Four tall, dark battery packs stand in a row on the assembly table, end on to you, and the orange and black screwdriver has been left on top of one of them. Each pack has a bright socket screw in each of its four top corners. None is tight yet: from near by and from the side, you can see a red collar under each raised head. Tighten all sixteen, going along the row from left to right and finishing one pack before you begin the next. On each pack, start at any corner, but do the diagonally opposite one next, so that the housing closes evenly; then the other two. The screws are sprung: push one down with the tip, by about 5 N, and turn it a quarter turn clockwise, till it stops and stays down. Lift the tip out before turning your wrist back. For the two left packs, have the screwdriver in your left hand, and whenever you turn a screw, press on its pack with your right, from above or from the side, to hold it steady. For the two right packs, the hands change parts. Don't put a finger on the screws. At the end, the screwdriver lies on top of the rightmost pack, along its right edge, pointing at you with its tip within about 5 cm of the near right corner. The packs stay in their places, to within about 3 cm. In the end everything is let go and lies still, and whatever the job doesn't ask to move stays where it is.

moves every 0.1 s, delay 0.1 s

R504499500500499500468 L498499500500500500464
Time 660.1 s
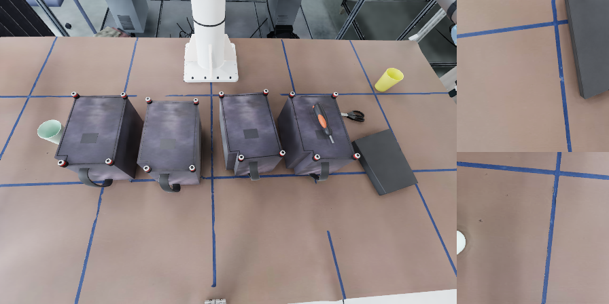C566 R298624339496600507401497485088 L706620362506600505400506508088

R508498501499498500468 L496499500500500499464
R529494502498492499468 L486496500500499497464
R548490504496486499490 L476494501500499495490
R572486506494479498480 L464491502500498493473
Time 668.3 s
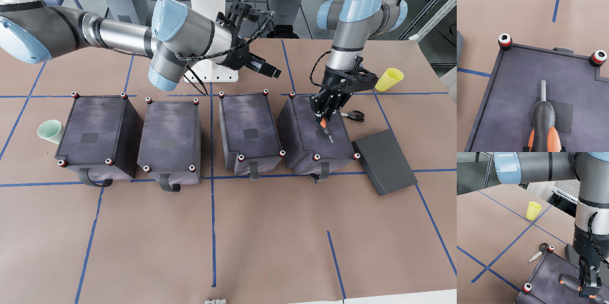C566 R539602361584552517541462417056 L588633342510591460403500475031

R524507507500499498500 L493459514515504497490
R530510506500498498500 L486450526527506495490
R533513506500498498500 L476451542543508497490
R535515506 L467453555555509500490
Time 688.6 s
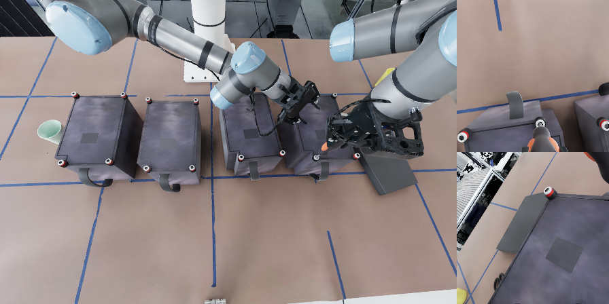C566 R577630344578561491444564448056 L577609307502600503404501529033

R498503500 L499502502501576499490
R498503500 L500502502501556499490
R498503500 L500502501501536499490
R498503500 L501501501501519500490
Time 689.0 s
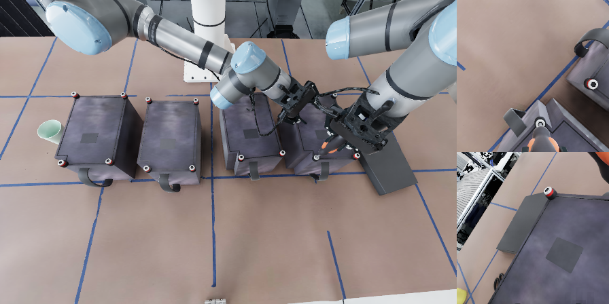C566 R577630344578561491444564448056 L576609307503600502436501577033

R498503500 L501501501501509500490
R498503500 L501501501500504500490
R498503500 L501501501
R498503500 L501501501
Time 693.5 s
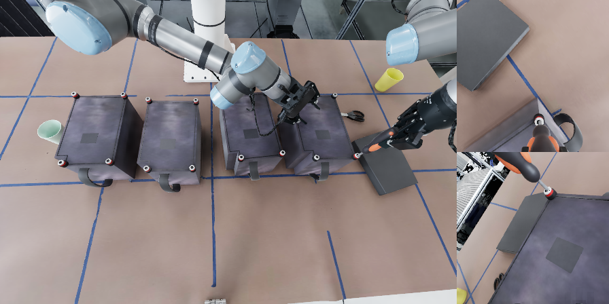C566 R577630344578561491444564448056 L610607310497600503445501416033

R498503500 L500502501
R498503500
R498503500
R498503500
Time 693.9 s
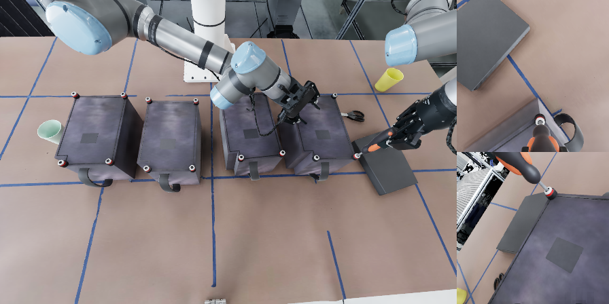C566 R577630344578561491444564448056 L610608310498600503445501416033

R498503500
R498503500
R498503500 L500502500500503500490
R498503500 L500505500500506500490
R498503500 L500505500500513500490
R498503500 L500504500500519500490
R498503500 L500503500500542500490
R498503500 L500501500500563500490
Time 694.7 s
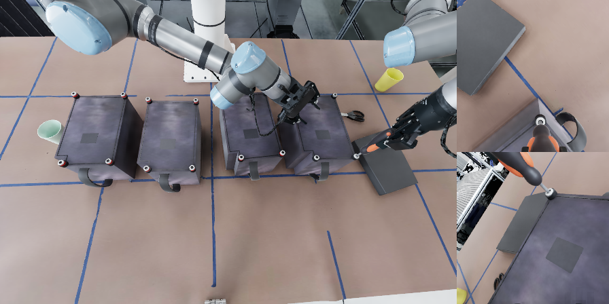C566 R577630344578561491444564448056 L610609310498600503436501424033

R498503500 L500501500500582500490
R498503500 L499501500500594500490
R498503500 L499501500500601500490
R498503500 L499501500500607500490
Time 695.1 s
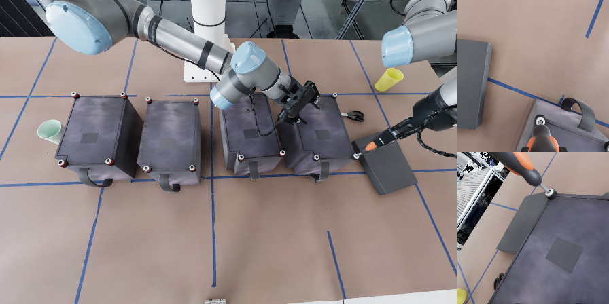C566 R577630344578561491444564448056 L610609310500600504403501476033

R498503500 L499501500500612500490
R498503500 L499501501500617500490
R498503500 L499501501501596500490
R498503500 L499501501501575500490
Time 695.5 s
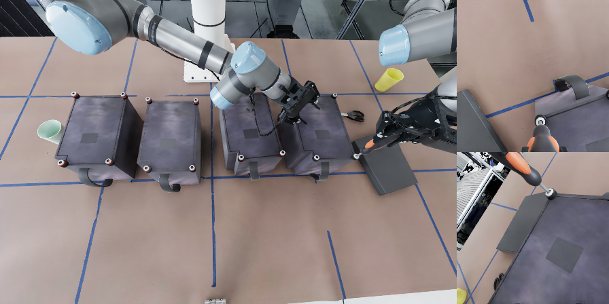C566 R577630344578561491444564448056 L610609310502600502411501546033

R498503500 L499501501501555500490
R498503500 L500501501500535500490
R498503500 L500501501500519500490
R498503500 L500501501500509500490
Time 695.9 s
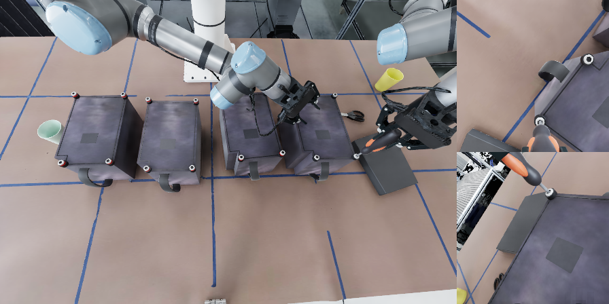C566 R577630344578561491444564448056 L610609310503600502439501580033

R498503500 L500501501500504500490
R498503500
R498503500
R498503500
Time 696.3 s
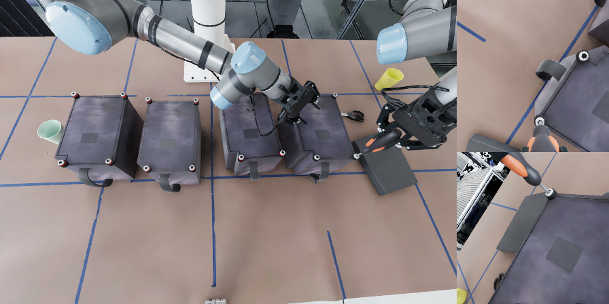C566 R577630344578561491444564448056 L610609310503600501442501581033

R498503500 L500500500
R498503500 L500499500
R498503500 L498490505500497500490
R498503500 L496481510500494500490
R498503500 L487479534500476500490
R498503500 L478479556500459500490
R498503500 L471486573500445500490
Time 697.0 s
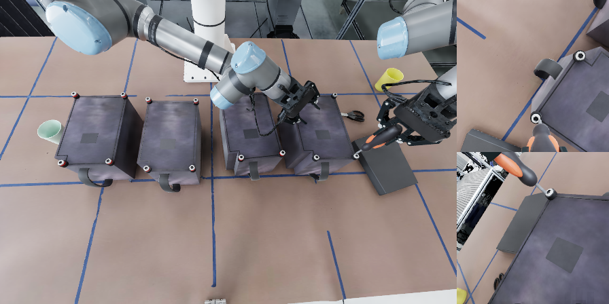C566 R577630344578561491444564448056 L608605314503600502433501575033

R498503500 L466493584501435500490
R498503500 L462496584501431500490
R498503500 L459498582501429500490
R498503500 L455498577501429500490
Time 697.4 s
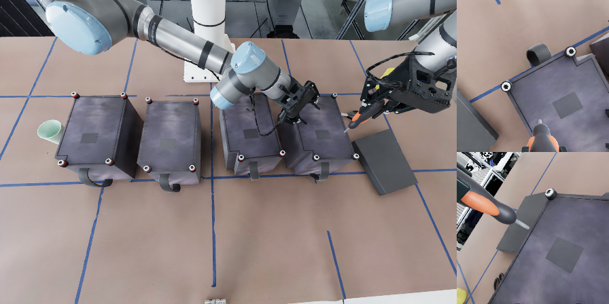C566 R577630344578561491444564448056 L599604334502600504404501530033

R498503500 L451498573501430500490
R498503500 L446497568500430500490
R498503500 L441496565500431500490
R498503500 L436496563500431500490
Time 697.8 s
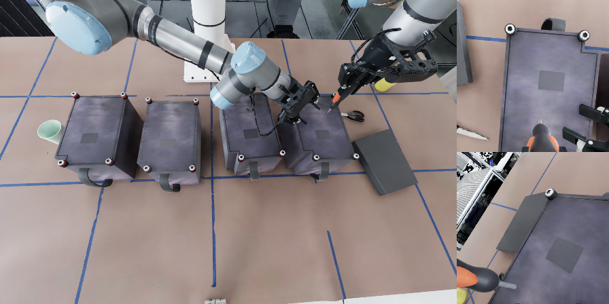C566 R577630344578561491444564448056 L588604351499600505404501473033

R498503500 L432496562500432500490
R498503500 L437502555500440501490
R498503500 L443507549500448501490
R498503500 L458508535500463501490
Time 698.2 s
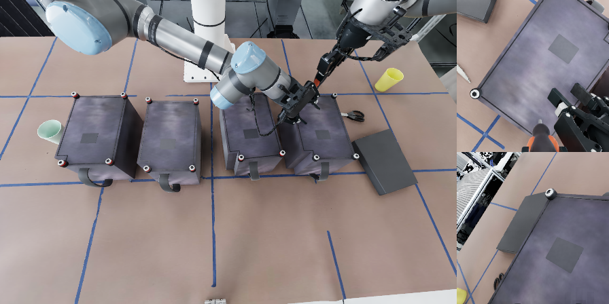C566 R577630344578561491444564448056 L573604364497600504430501429033

R498503500 L472507523500476501490
R498503500 L484505512500487501490
R498503500 L492502506500494500490
R498503500 L496501503
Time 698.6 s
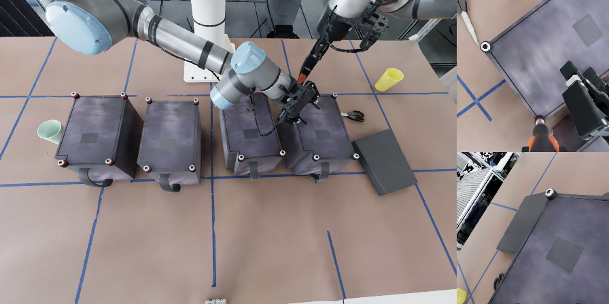C566 R577630344578561491444564448056 L567606370496600504445501416033

R498503500 L498500501
R498503500
R498503500
R498503500
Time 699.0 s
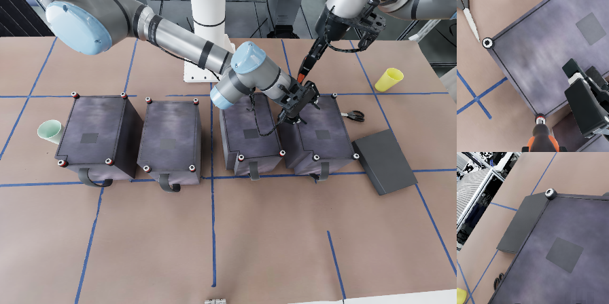C566 R577630344578561491444564448056 L566606370496600504446501416033

R498503500
R498503500
R498503500
R498503500
R498503500 L499501501
R498503500 L498502501
R498503500 L498503501
R498503500 L498504501
R498503500 L499506500
R498503500 L499507500
R498503500 L500506500
R498503500 L500505500
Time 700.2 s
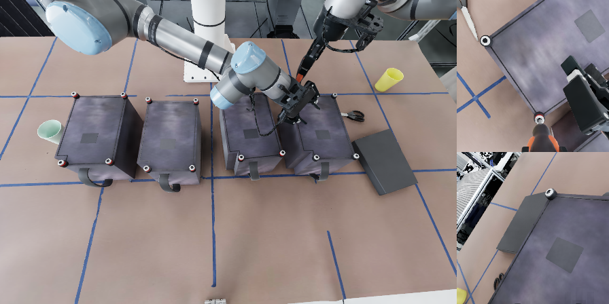C566 R577630344578561491444564448056 L565607370496600503445501416033

R498503500 L501503500
R498503500 L501502500
R498503500 L501502500
R498503500
R498503500
R498503500
R498503500
R498503500
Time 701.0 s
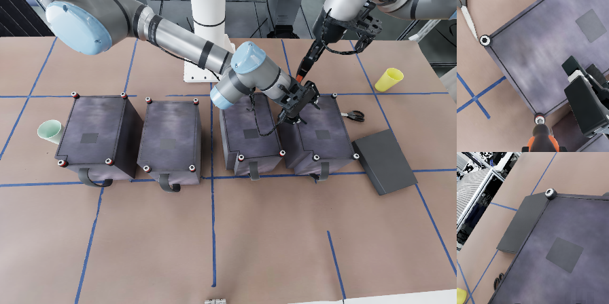C566 R577630344578561491444564448056 L566608370496600504446501416033

R498503500
R498503500
R498503500 L500502500500510501490
R498503500 L500504500500520501490
R498503500 L500504500500545500490
R498503500 L500503500500567500490
R498503500 L499502500500585500490
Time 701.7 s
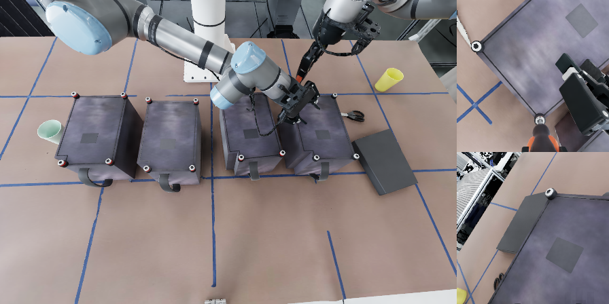C566 R577630344578561491444564448056 L566609370497600504428501431033

R498503500 L499501500500596500490
R498503500 L499501500500602500490
R498503500 L499501500500608500490
R498503500 L500501500500613500490
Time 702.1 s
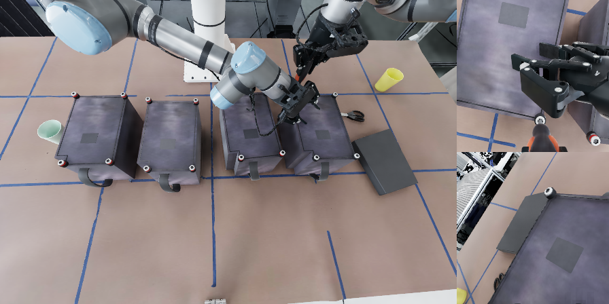C566 R577630344578561491444564448056 L566609370500600505400501492033

R498503500 L500501500500618500490
R498503500 L500501501501598499490
R498503500 L500501501501578499490
R498503500 L500501501501557499490
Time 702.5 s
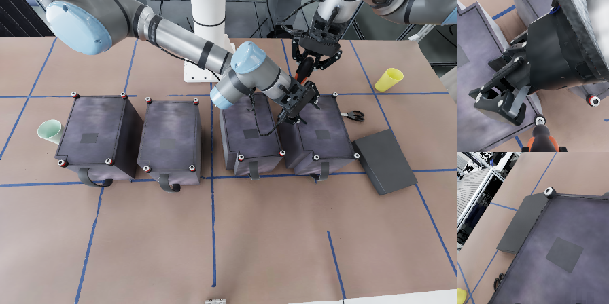C566 R577630344578561491444564448056 L566609370503600503419501559033

R498503500 L500501501501537499490
R498503500 L500501501500520500490
R498503500 L500500501500510500490
R498503500 L501500501500504500490
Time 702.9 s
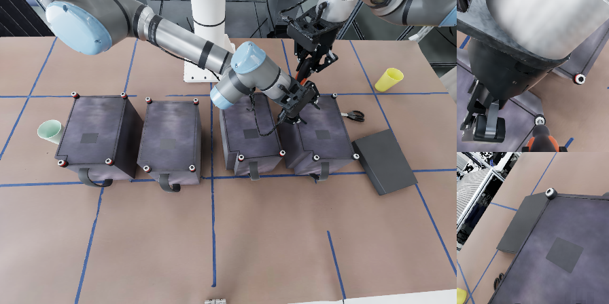C566 R577630344578561491444564448056 L565609369504600502441501581033

R498503500
R498503500
R498503500
R498502500
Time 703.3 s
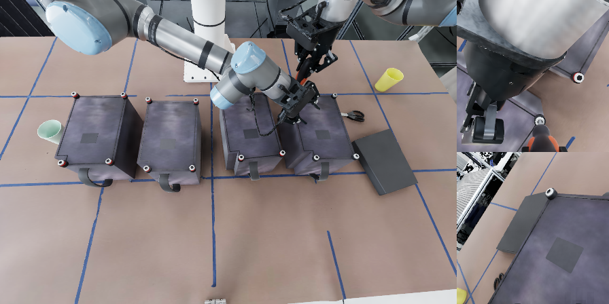C566 R577631344578562491444564448056 L565609369504600502442501581033

R498502500 L500499501
R497488499 L498489502500497500490
R495474499 L496480502501493500490
R473462492505506500500 L486476504501473500490
R450454484509512499500 L476474505501454500490
R426459477513519498500 L469479506500438500490
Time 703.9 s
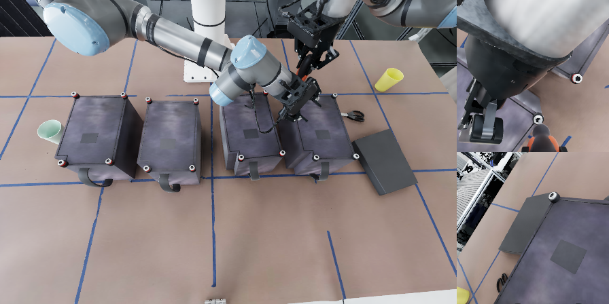C566 R574624343578562491443565450056 L564605370504600503432500574033

R409465472516523497500 L465484507500427500490
R399474469519527496500 L465490506500422500490
R393480467520530495500 L465494506501420500490
R390490466522532494500 L467497504501419500490
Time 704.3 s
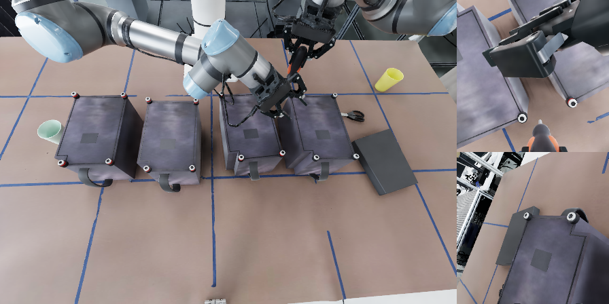C566 R553617336577562484437572472056 L556601372502600505402501521033

R389498465524535492500 L467499502501418500490
R393515466524535491500 L468501500501418500490
R398529467524535490500 L468503498501419501490
R424539475518527492500 L471509497501429501490
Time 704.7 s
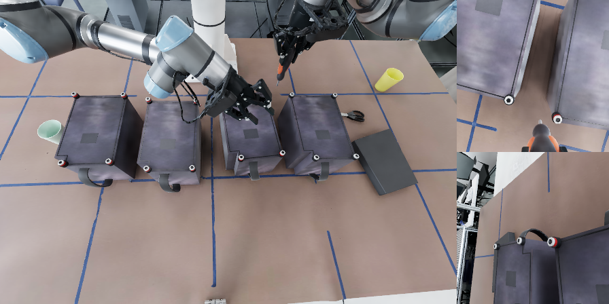C566 R528618328575561475438578505056 L548601372498600506410501456033

R447545483512519494500 L475515497501438501490
R469536490507511496500 L482514498500457500490
R483527494503506498500 L488512499500473500490
R491517498502503499500 L494508499500485500490
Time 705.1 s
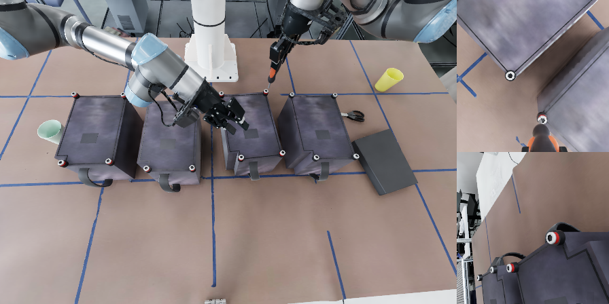C566 R516627324574560469444580522056 L543604372495600505441501419033

R495510499 L497504500500493500490
R497505499 L498502500500497500490
R498503500
R499502500
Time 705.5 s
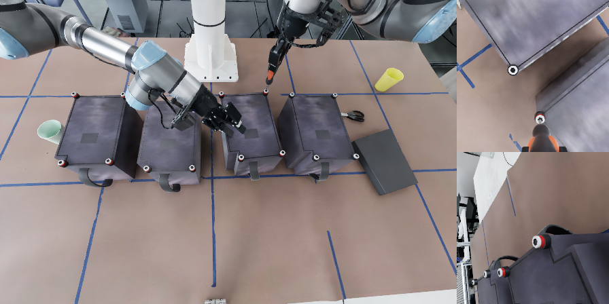C566 R515629324573560469444580523056 L542605372495600504446501416033

R499501500
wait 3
R500501500 L500501500
R500502500 L500502500
R500503500 L500503500
R500504500 L500505500
R500504500 L501506500
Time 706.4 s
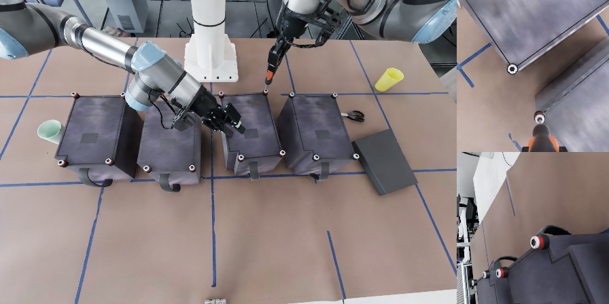C566 R514630324574560469445580523056 L541606371495600504446501416033

R500504500 L501507500
R500504500 L501505500
R499504500 L501504500
R499504500 L501503500
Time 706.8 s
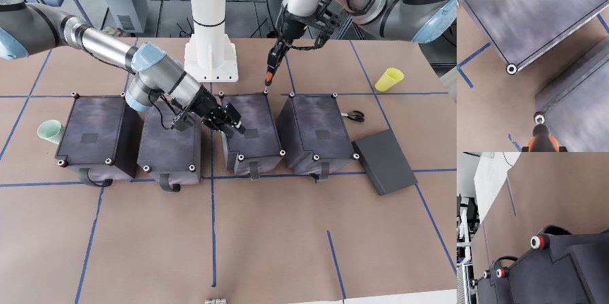C566 R515630324574560469445580523056 L541607371495600504445501416033

R499504500 L501502500
R499504500
R499504500
R499504500
R499504500
R499504500
R499504500
R499504500 L500502500500510500490
R499504500 L500504500500520500490
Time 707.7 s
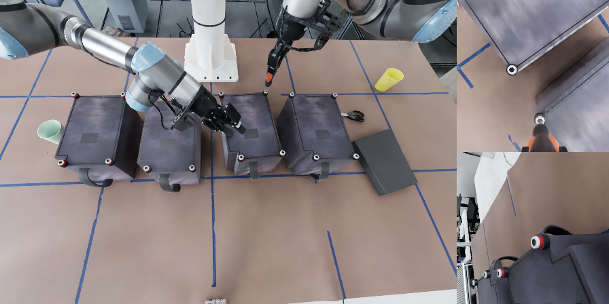C566 R515630324574560469445580523056 L542608371495600504445501416033

R499504500 L500504499500545500490
R499504500 L499503499500567500490
R499504500 L498502499500585500490
R499504500 L498501499500596500490
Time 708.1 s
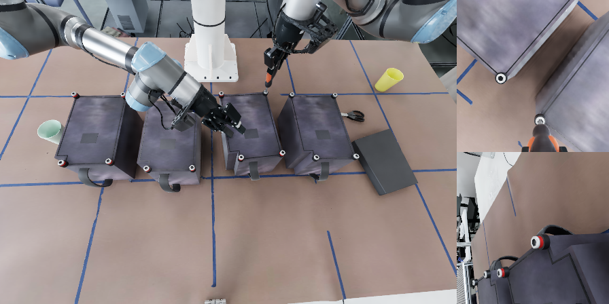C566 R515630324574560469445580523056 L542609371497600506418501443033

R499504500 L498500499500602500490
R499504500 L498500500500608500490
R499504500 L498500500500614500490
R499504500 L497500500500619500490
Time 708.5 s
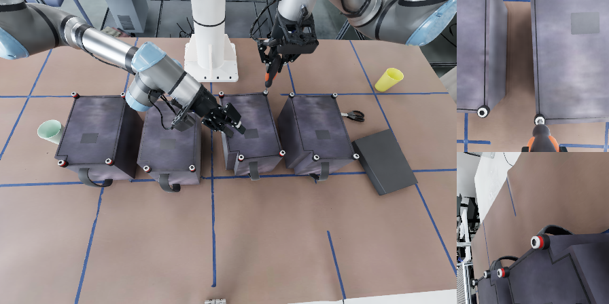C566 R515630324574560469445580523056 L542609371501600506400501509033

R499504500 L498500500500599500490
R499504500 L498500500501578499490
R499504500 L499500501501558499490
R499504500 L499500501500538499490
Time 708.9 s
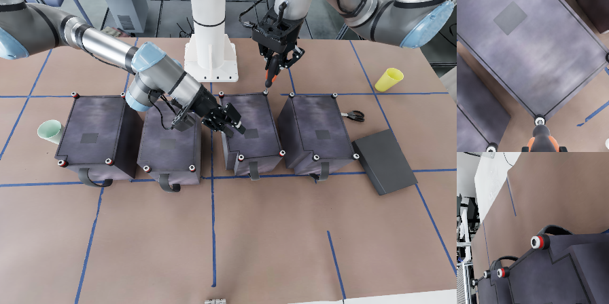C566 R515630324574560469445580523056 L541609371505600504429501570033

R499504500 L500500501500521500490
R499504500 L500500500500510500490
R499504500 L500500500500505500490
R499504500
